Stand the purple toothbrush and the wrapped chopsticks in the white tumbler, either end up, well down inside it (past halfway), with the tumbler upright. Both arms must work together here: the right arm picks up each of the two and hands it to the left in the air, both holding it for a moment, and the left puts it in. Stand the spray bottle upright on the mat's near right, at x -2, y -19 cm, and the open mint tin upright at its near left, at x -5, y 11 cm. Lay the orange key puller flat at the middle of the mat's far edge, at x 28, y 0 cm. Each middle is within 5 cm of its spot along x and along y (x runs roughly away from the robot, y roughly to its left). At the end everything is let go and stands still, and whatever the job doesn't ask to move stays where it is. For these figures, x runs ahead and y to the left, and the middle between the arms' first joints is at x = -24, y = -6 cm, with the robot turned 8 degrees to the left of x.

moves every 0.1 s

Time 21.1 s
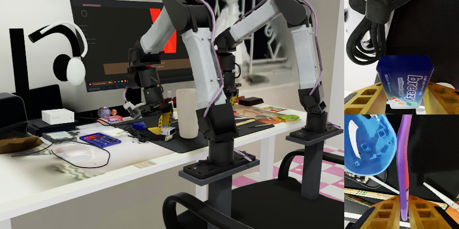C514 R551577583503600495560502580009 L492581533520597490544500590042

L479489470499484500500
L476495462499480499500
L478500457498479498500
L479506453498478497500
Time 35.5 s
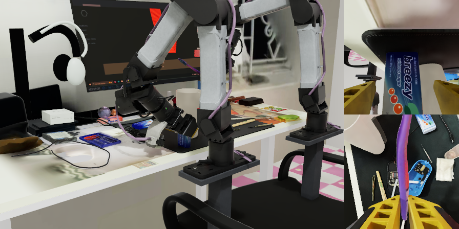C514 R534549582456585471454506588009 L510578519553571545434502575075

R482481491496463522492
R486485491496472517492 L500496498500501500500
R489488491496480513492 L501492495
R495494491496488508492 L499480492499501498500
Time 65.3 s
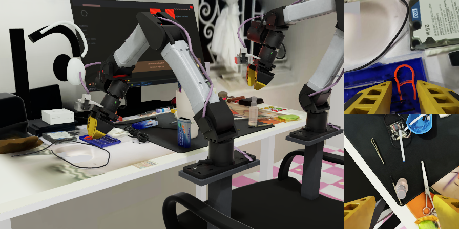C514 R571554577462593498495501600076 L438587538453582468445501583032

hold
hold
L500501500500500500478
L500501501500500500478
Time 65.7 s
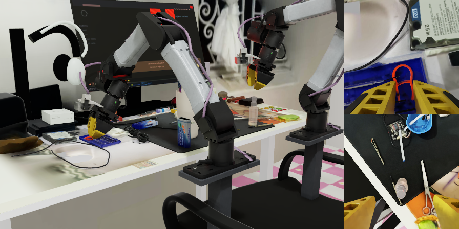C514 R571554577463593498495500600076 L437587538453582468445501583020

L500501501500500500488
L500501501500500500491
L500501500500500500491
L500501500500499500491
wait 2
L499499501
L498497501
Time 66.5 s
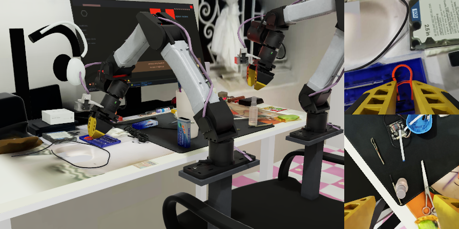C514 R571554577463593498495500600076 L437587538453582468444501583019

L496495503501501501490
L496493504502502502490
L495493506502503503490
L493492508503504504490
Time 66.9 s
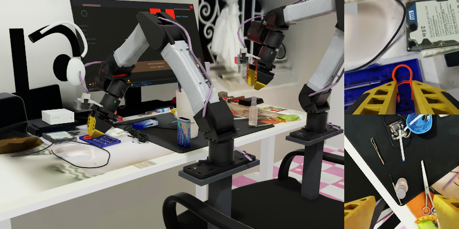C514 R571554577463593498495500600076 L437587539452582469445499583019

L493491508504504504490
L493490506504504504490
L496488504504504504490
L497485504504504503490
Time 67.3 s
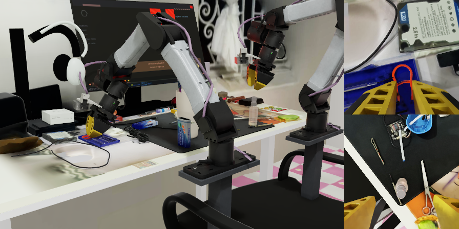C514 R571554577463593498495500600076 L435587541449581472447496585019

L498482504504504503490
L498481503503503503490
L499483502502502503490
L499485501502502502490
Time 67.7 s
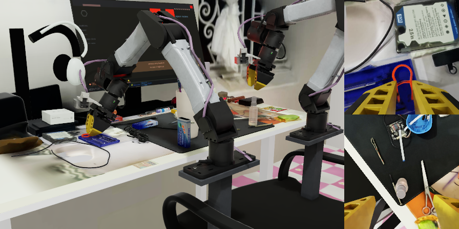C514 R571554577463593498495500600076 L435586542448581474449494586019

L499486501502502502490
L499486500502501502490
L500486501502501502490
L500487501
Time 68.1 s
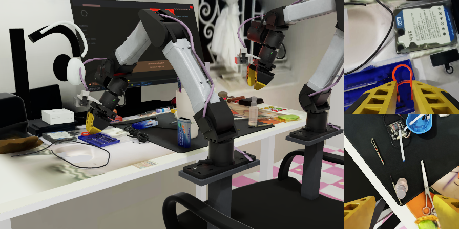C514 R571554577463593498495500600076 L435584542447581475449493586019

L500492501
hold
L501502499
L501503499
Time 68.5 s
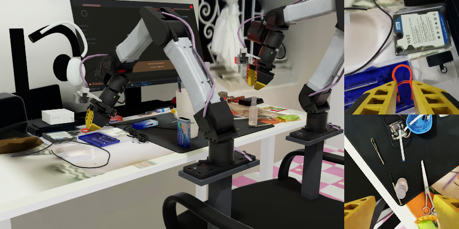C514 R571554577463593498495500600076 L435582542446581476450492586019

L500502500
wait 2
L504500502
L508498503500501500490
L517492500
L525486499500502500490
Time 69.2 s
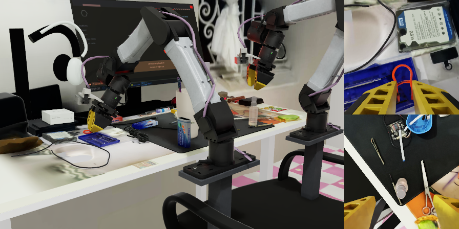C514 R571554577463593498495500600076 L437582541447581476451493587019

L532475503500508501490
L535468506500513502490
L536465513500523502490
L535465520499532502490
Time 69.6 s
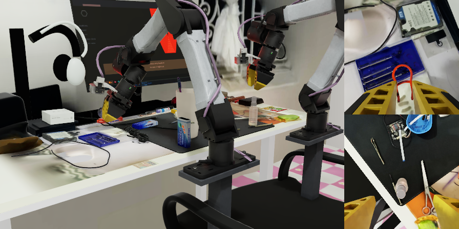C514 R571554577463593498495500600076 L448574542443580482461493592019

L533468527498540502490
L532471533498544502490
L532476538498547503490
L533479541498548503490
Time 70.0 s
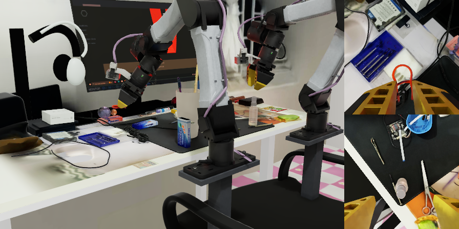C514 R571554577463593498495500600076 L461564550440580509507494600019

L535483545499548503490
L535485547499549503490
L536490549500549503490
L536493550500549504490
